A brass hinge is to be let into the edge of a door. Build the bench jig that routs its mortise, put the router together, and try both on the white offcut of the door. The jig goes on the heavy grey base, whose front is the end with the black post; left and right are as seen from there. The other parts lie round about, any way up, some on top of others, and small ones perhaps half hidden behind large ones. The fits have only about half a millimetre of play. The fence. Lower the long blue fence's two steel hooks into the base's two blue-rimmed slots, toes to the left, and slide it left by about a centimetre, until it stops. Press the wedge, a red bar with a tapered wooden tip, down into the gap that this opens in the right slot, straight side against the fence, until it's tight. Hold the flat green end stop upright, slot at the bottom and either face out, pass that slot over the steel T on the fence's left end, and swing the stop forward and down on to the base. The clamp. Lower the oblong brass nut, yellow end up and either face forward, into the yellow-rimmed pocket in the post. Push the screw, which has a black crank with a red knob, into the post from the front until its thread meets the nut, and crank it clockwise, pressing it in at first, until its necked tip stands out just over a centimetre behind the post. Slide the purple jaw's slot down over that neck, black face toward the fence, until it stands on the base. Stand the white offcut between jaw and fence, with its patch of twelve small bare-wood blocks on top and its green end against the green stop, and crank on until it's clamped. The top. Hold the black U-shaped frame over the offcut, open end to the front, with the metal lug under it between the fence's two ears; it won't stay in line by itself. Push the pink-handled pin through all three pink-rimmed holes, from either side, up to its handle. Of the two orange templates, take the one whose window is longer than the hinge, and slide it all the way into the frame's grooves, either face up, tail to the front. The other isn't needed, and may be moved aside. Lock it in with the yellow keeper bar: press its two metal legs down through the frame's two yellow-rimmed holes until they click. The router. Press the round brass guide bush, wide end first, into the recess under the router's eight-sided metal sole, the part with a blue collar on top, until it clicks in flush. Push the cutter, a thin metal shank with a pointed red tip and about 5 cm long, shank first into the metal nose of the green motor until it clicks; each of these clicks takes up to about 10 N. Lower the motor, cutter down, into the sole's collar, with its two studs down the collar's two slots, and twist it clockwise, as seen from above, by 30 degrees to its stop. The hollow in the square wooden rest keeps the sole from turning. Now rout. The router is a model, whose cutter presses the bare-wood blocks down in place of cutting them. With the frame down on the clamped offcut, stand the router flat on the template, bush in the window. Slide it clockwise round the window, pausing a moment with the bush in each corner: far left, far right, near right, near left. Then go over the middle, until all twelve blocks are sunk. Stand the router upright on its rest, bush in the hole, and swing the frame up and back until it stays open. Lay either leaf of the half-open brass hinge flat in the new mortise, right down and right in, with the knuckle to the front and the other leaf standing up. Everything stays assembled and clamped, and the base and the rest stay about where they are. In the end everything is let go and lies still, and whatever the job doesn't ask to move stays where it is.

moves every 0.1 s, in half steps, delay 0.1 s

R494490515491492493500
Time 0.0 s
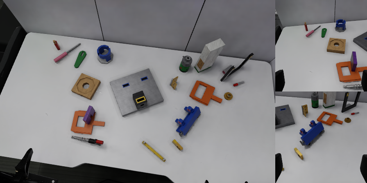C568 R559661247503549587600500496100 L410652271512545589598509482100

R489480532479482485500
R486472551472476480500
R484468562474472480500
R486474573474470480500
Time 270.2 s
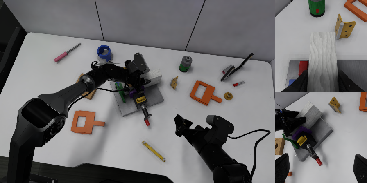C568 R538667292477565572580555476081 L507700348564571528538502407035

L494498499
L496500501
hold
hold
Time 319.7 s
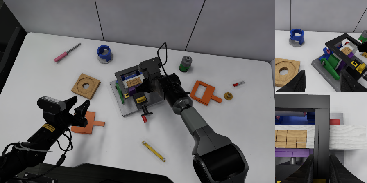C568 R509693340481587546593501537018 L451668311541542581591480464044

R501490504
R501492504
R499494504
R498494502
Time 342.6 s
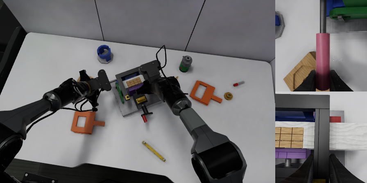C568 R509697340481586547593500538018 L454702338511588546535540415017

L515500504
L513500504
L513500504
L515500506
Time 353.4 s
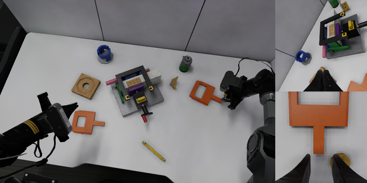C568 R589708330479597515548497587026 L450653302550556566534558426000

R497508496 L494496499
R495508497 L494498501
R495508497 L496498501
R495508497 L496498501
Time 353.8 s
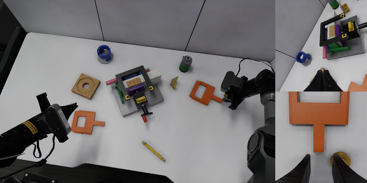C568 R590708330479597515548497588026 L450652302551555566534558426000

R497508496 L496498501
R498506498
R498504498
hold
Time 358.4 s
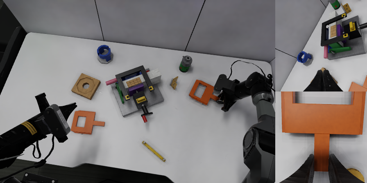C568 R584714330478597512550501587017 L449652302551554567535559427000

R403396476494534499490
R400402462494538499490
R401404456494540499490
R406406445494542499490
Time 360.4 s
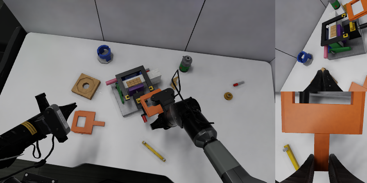C568 R522688298491598516590502543018 L449652302551554567535559427000

R465496486511506502490
R472494491511506502490
R481490497508506501490
R487494506508504501490
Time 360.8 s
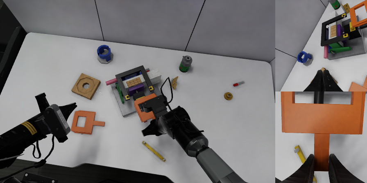C568 R516689294491598518592501540018 L449652302551554567535559427000

R490496514508502501490
R491500518508502501490
R491504518506502501490
R491508518
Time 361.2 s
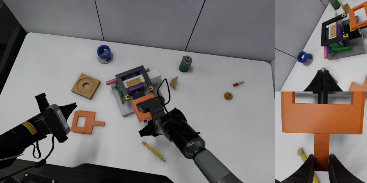C568 R514690295490598520592501539018 L449652302551554567535559427000

R491508520
R495502517
R497496517506500501490
R496490515506500501490
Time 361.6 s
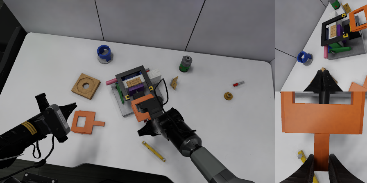C568 R513692295491598519592501539018 L449652302551554567535559427000

R498490514506500501490
R498490514
R498490514
R498492512
R498492511
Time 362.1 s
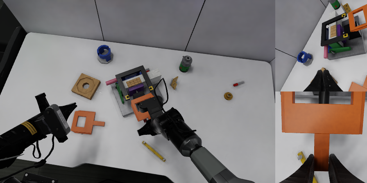C568 R513692296491597521592501539018 L449652302551554567535559427000

R499494506
hold
hold
hold
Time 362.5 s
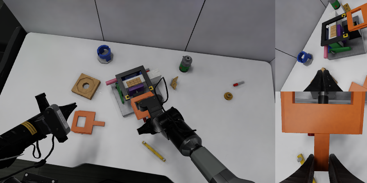C568 R513691297490597522592500539018 L449652302551554567535559427000

R500506502
R498512502
R499516504
R500522502
R502524502498502498490
R502518498
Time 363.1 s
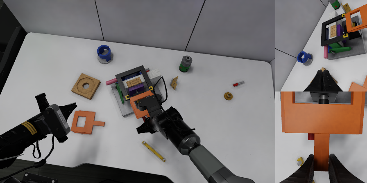C568 R512693298490597523592501539018 L449652302551554567535559427000

R503514495
R505510493
R505510493
R505510493
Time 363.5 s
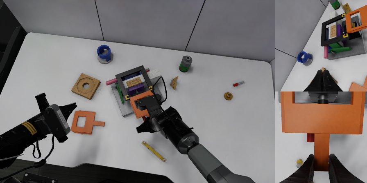C568 R512694299490597523593500538018 L449652302551554567535559427000

R505510493
R505508493
R503506495
R502504498
hold
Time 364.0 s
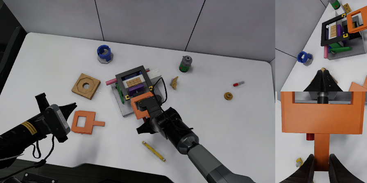C568 R512695298491597522593500538018 L449652302551554567535559427000

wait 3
R502500502
hold
R501500504
R501500504
R499498506
R499498506
R497496507
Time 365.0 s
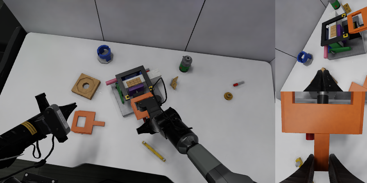C568 R513695298491597522593500538018 L449652302551554567535559427000

R497496507
R495496507
R495496507
R495496507
R495496507
R497496509
R497496509
R499496506
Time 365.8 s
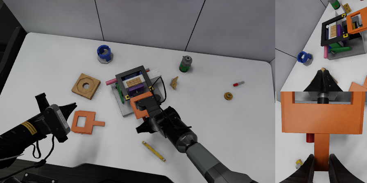C568 R512695299491597522593500538018 L449652302551554567535559427000

R501496504
R502496502
R502496502
hold
hold
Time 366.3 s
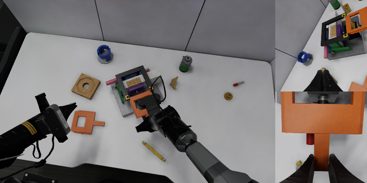C568 R512695299491597522593500538018 L449652302551554567535559427000

hold
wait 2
R498498500
R498496502
R496498503
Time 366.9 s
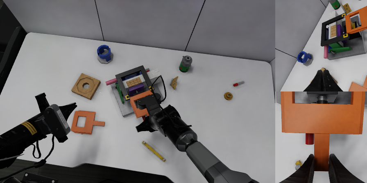C568 R512695300491597522592500538018 L449652302551554567535559427000

R496500503
R498502502
R498504502
R498504502
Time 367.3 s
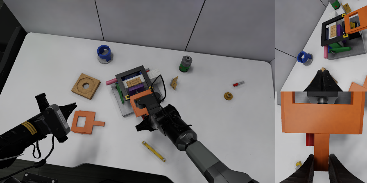C568 R512694300491597522592500538018 L449652302551554567535559427000

R498504502
hold
hold
R498504500
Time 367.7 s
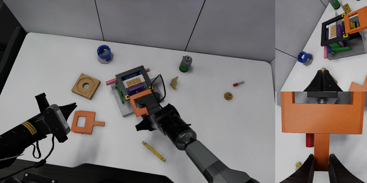C568 R512695300491597522592500538018 L449652302551554567535559427000

R498504502
R497502507
R494498513
R492498515
R496498511
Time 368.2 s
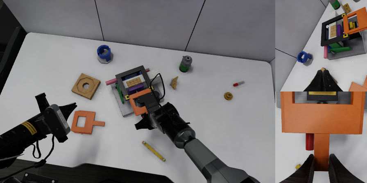C568 R511695302491597522592500538018 L449652302551554567535559427000

R499500504
hold
hold
R498498500
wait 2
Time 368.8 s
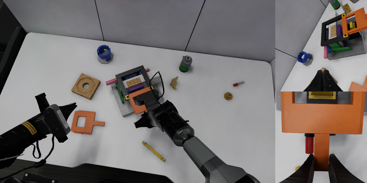C568 R511695303491597522592500538018 L449652302551554567535559427000

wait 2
R497500507
R494500511
R494500511
R494500511
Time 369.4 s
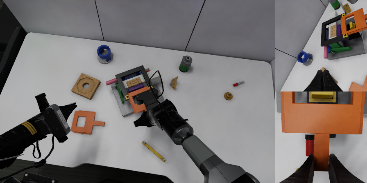C568 R510695304491597522592500538018 L449652302551554567535559427000

R494500513
R494500513
R496500513
R494500513
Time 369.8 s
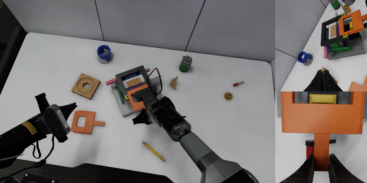C568 R509695306491597522593500538018 L449652302551554567535559427000

R496500513
R496498513
R494498513
R496498513
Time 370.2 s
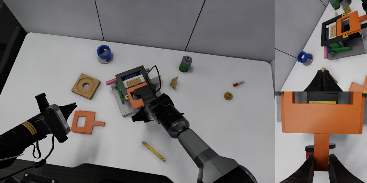C568 R508695308491597522593500538018 L449652302551554567535559427000

R494500513
R494500515
R496500513
R496500513
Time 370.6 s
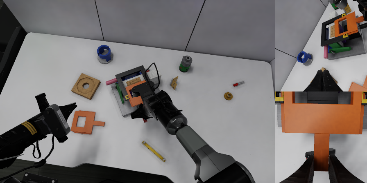C568 R507695311491597522593500538018 L449652302551554567535559427000

R494498513
R494500511
R494498513
R494498513
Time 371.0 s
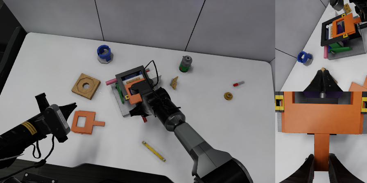C568 R506695313491597522593500538018 L449652302551554567535559427000

R496500513
R496500513
R494500513
R496498513
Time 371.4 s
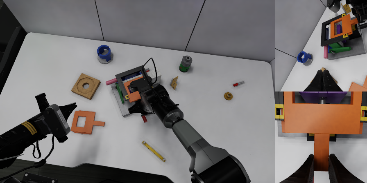C568 R505695315491597522593500538018 L449652302551554567535559427000

R496498513
R496500513
R496500511
R494500513
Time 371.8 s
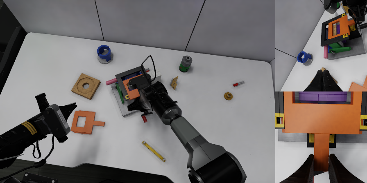C568 R504695318491597522593500538018 L449652302551554567535559427000

R494498515
R496498513
R496498511
R496498513
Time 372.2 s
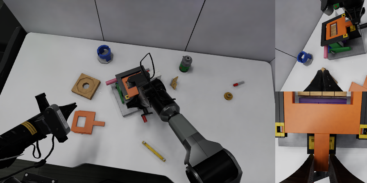C568 R503695320491597522593500538018 L449652302551554567535559427000

R496498513
R497500509
hold
R500498502502500502490
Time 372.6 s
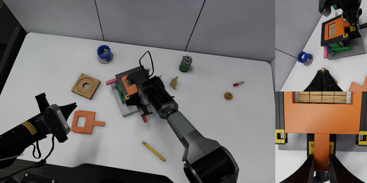C568 R503695322491597522593500538018 L449652302551554567535559427000

hold
hold
hold
hold
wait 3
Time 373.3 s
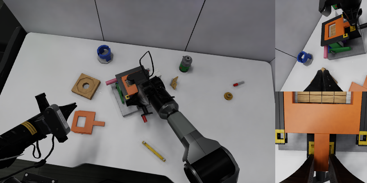C568 R503695322491597522593500538018 L449652302551554567535559427000

hold
R500496500
R502496498
R502496498
R502496498
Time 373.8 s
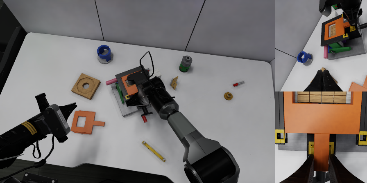C568 R503695322491597522592500538018 L449652302551554567535559427000

R500496498
R500498500
R500498500498502500514
R500496500498502500509
R500496500498500498506
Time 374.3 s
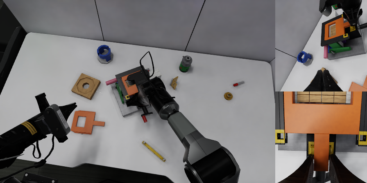C568 R503695322490597523592500538023 L449652302551554567535559427000

hold
R499500496
R501504492
R501506492
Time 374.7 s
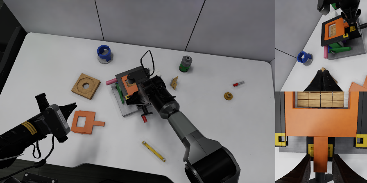C568 R503694323490597523593501538026 L449652302551554567535559427000

R499504494
R501486494
R503470491
R505464481500498500500
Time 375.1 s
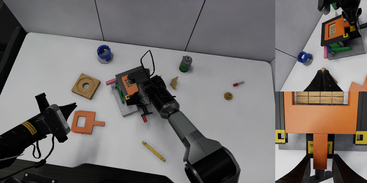C568 R503694322491597522593500538026 L449652302551554567535559427000

R506458475502496500500
R514480453499486494512
R523508431496478488512
R529528420493474485507
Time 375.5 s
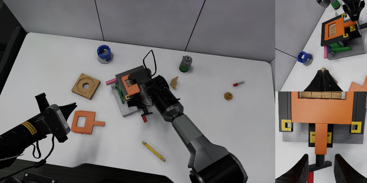C568 R505689317491597521591500540034 L449652302551554567535559427000

R529534422496472487500
R528532426498472488500
R527530431498472490500
R523532429497474492500
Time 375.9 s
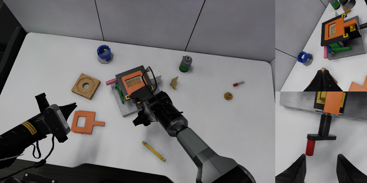C568 R510694304496599515585496553038 L449652302551554567535559427000

R520534428497476492500
R518536426495478493500
R518536424495478495500
R520534424495478495500
